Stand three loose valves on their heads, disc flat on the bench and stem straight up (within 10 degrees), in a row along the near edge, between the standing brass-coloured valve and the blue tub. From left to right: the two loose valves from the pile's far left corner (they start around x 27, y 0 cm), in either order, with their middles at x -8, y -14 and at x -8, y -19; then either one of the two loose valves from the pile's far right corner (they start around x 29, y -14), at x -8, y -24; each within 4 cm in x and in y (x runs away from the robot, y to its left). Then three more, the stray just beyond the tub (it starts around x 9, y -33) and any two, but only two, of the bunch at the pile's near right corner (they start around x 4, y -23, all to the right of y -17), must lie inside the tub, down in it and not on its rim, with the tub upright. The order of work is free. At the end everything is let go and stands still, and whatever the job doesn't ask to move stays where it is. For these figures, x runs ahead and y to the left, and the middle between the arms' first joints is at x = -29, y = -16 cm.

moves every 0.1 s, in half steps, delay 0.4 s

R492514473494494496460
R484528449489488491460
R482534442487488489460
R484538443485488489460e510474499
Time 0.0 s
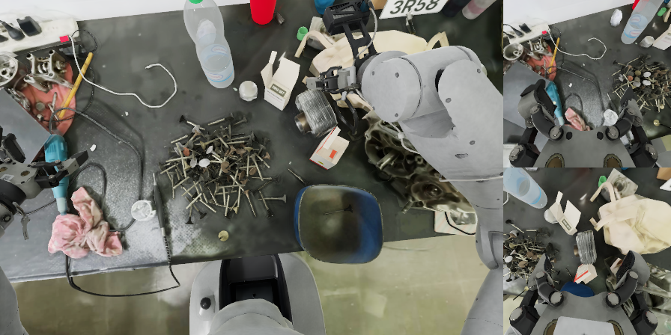C580 R543632327483583554596502528121e605603240 L403625286512556582598505483121e392636174

R483540440483486489460e510466501
R490532447487486487460
R486534449487486487469
R482540444483484487483
R482538450485486489494e495476510
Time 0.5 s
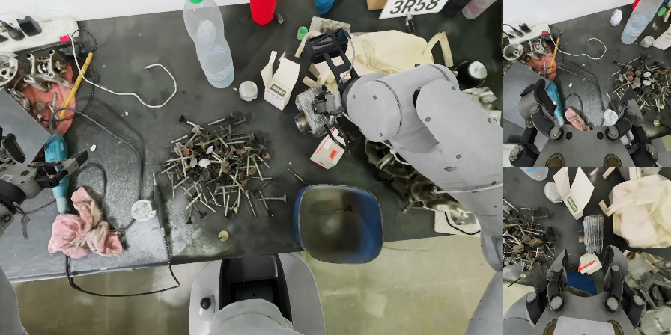C580 R539640315484589542593499537056e606601240 L403625286512556582598505483121e392636174

R480538452485486489500e493470511
R486540453485484487500
R485534459487486489500
R485540457485486489500
R484550453483484489500e478480518
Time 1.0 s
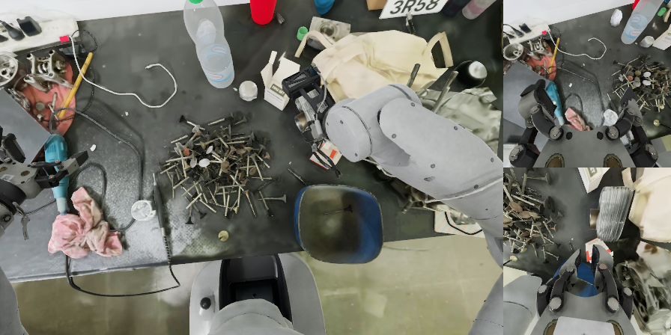C580 R535650301490595528587495549018e605598242 L403625286512556582598505483121e392636174

R485546461485486491500e480474519
R494544471487486487500
R494552473487486487500
R494556469485488489500
R496536480490492493500e483482513
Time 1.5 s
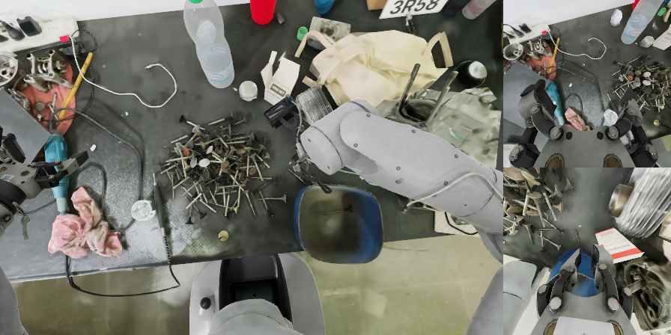C580 R531661289497599512579495561018e601595245 L403625286512556582598505483121e392636174

R497528486492494495500e483472513
R502524494494494494500
R503528492492494493500
R499526490494494496500
R499522490494496498500e483476511
